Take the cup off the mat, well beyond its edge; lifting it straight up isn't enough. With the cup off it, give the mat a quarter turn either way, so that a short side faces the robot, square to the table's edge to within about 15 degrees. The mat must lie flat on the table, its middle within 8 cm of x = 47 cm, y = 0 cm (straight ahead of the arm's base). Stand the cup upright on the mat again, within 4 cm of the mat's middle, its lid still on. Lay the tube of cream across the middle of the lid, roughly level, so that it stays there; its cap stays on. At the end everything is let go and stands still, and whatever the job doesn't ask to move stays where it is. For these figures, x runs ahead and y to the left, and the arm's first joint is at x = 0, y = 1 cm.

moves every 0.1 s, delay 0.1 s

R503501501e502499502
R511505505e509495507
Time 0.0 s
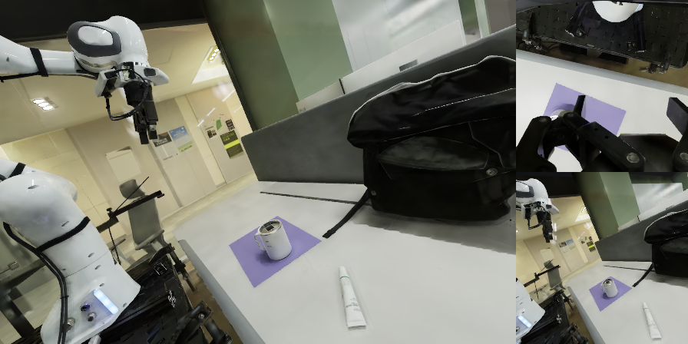C511 R417480409477597487430493571088e335413351

R524512511500499500500e520490515
R540521518500498499500e534484525
R556531523499497500500e549480535
R569541526498496500500e564479545
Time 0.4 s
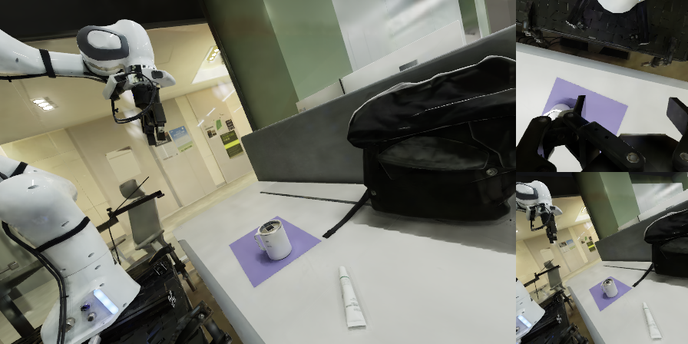C511 R424486413480597488429494571088e341411356

R580551527497495500500e577481554
R587563527497494501500e587487560
R590575526497493501500e594496564
R590586523496492501500e598507566
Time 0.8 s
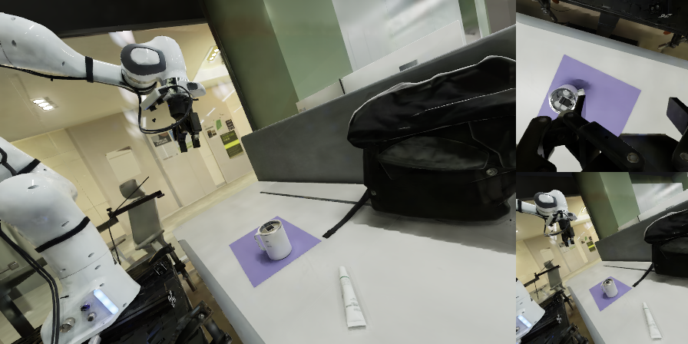C511 R446503421482597487426495568088e360407369

R587596518496491500500e599518565
R581603514496491500500e597529562
R573606510496491500500e592538557
R564606505497490500500e585545551
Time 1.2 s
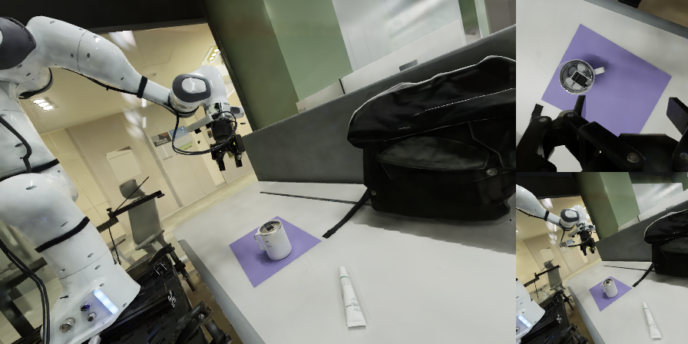C511 R467534426484597483422498562088e385412385

R555601502497490500500e575549544
R546592498497491500500e565550537
R537579497498492500500e553546529
R530561497499493500500e540539521
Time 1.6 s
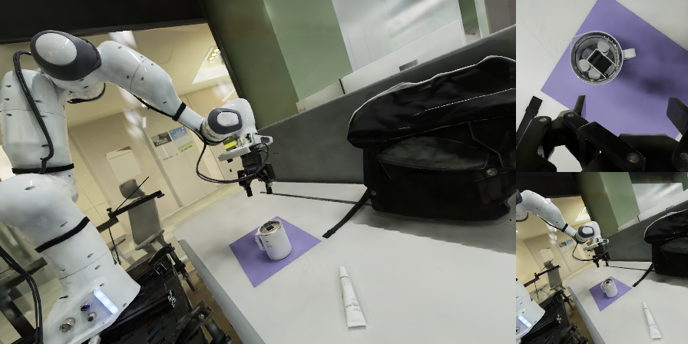C511 R478564426485597479417499556088e405424397

R523540497499495500500e527528513
R518520498499496499500e516516506
R514505499500497499500
R512498499
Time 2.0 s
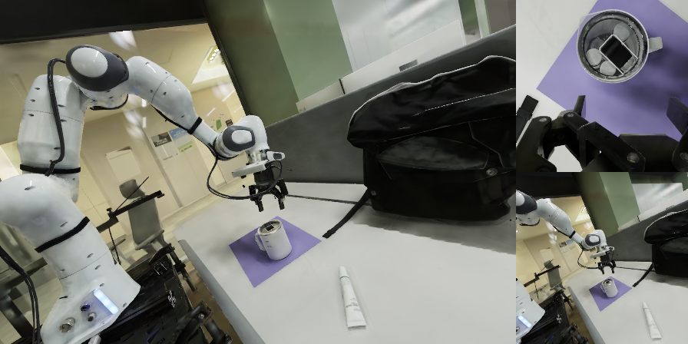C511 R482575425485596478415499553088e412431401

R510496499
R508497498
R507497498
R505498499
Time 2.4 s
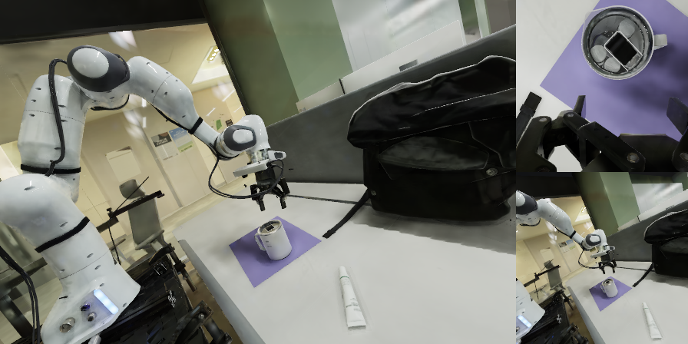C511 R484574425486596478415500553088e412431401

R503499500
hold
hold
hold
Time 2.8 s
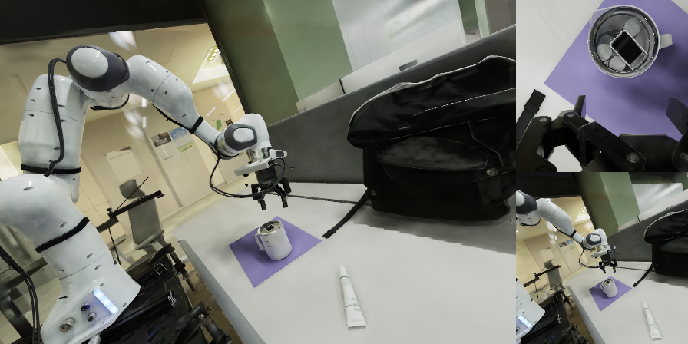C511 R485574425486597478415500552088e413431401

hold
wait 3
R496496498501505499500
R492491498503510498500
R488490497505517497500
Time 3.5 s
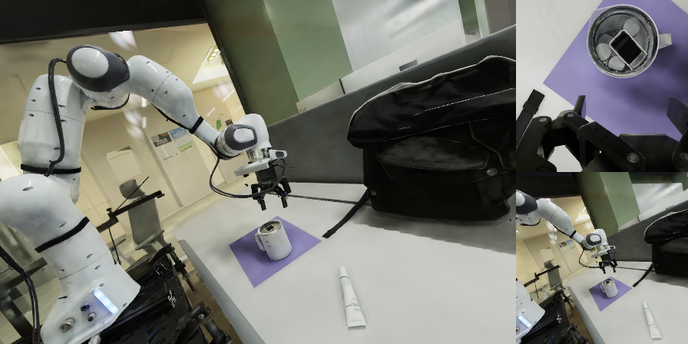C511 R484574425486597478415500553088e413431400

R483489497507523495500
R479489496507526493500
R476490495507528493500
R475490495507528492500
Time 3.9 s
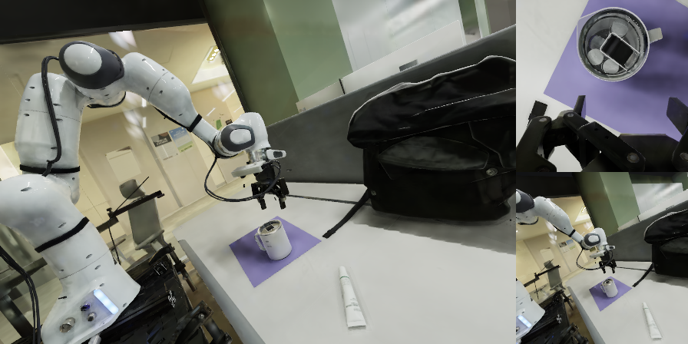C511 R482573424487598486428500569088e411428398

R475491494507528492500
R475491493507529491500
R475491492506529491500
R475491491505529491500
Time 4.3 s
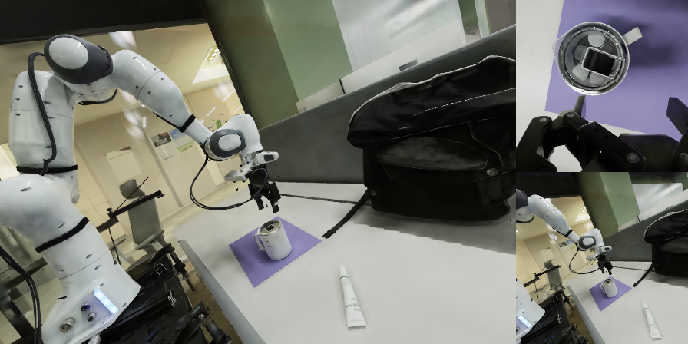C511 R478573424492600495448500585088e407425396

R475491491505529490500
R475491492504529490500
R474491492503528490500
R474490493503528490500
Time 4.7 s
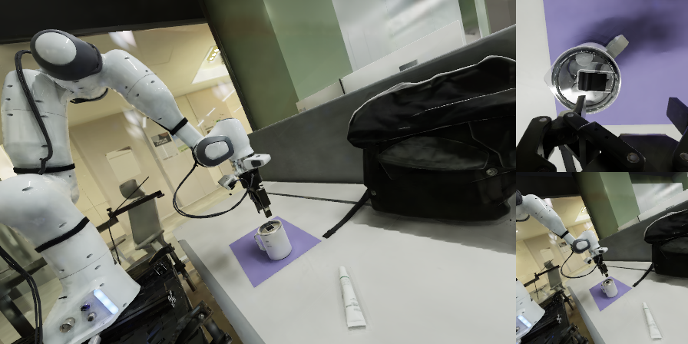C511 R474573422500600499471501596088e403421395

R475490493503529490500
R475490492502529490500
R476491492502529490500
R476491492501528490500
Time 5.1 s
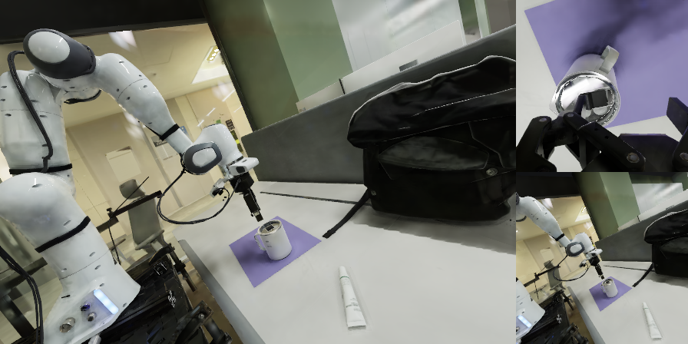C511 R469573421509600499496502600088e398419397

R476492492501528489500
R477493492501527490500
R478494493501525491500
R481494494501520493500
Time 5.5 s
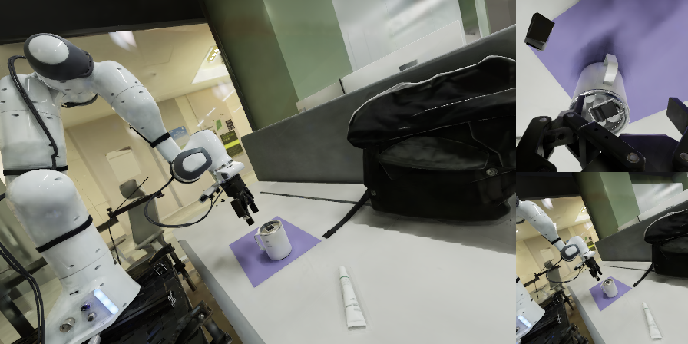C511 R465572420517598494521502598088e392418401

R484496494501516494500
R487499494501514494500
R488501493500513495500
R489503492500513495500
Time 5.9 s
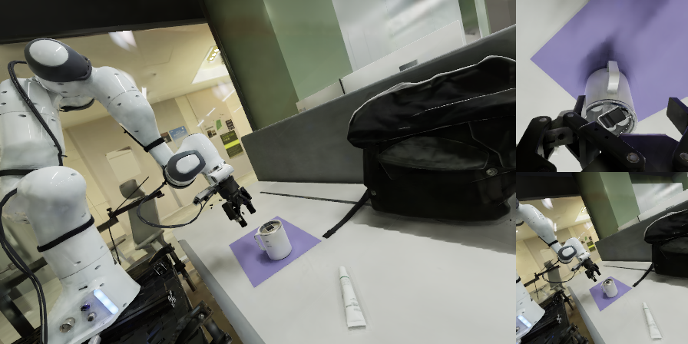C511 R461572419521597491534502594088e387418406

R492502494500510496500
R494501495501507497500
R496499495501505497500
R497498495502504498500
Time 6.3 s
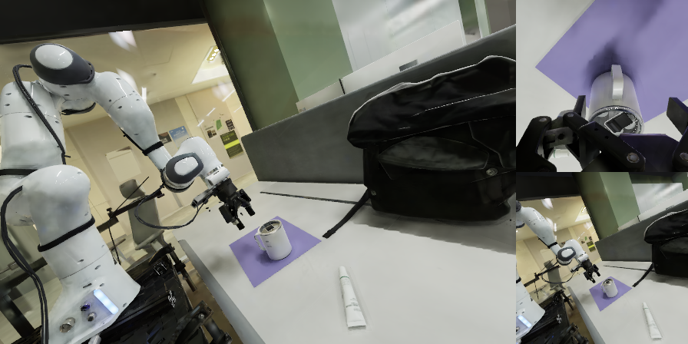C511 R460573419522597489538502593088e386419408

R497498496502504498500
R496498496502504498500
R496498497502503498500
R496498499
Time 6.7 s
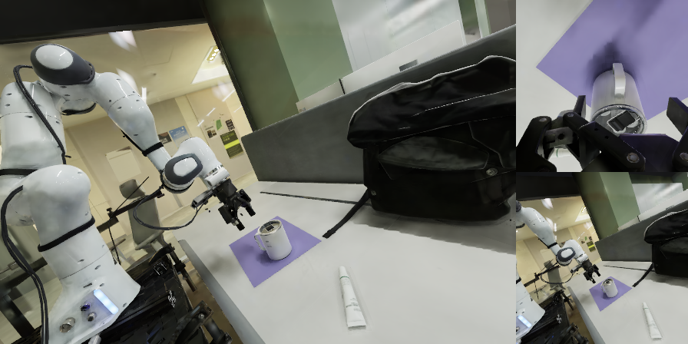C511 R460573418523597489540501592088e385419408

R497498500
R499498501
R500498501
R500498501
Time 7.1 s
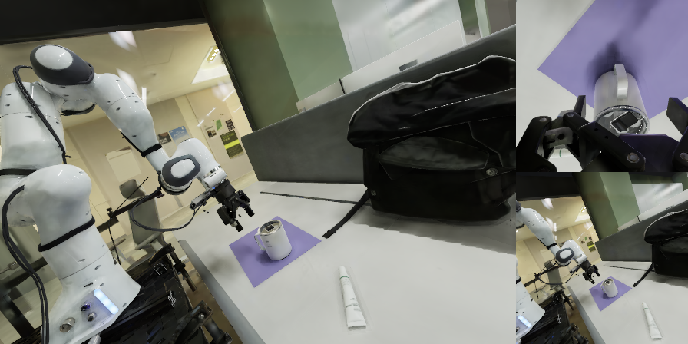C511 R460573418524596489541500591088e385419408

R500498501
R500498501
hold
hold
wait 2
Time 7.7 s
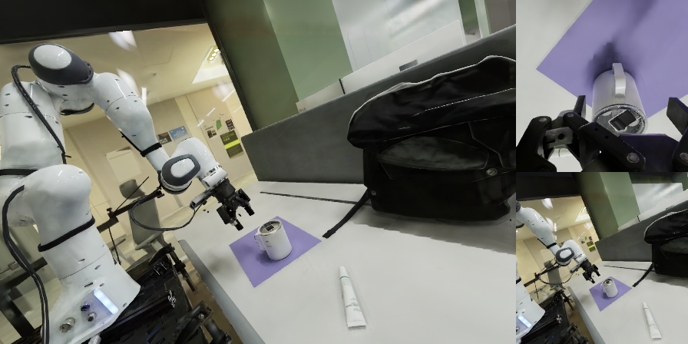C511 R460573418524597490541499591088e385419408

hold
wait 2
R503512498499499501464
R506524497499499501464
R510536496499498501467
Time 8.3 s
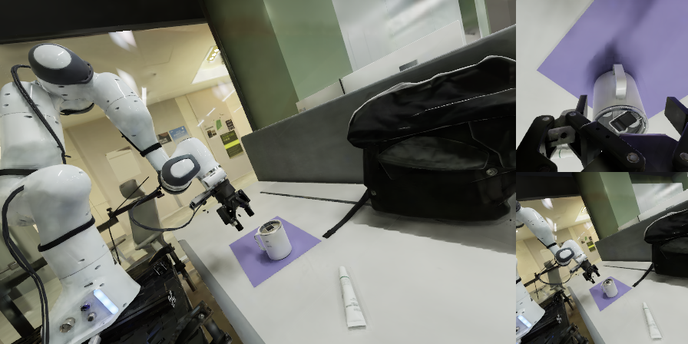C511 R459574418523597490541499591075e387420408

R517545496499498500477
R519549496498498499487
R519550497
R516547498
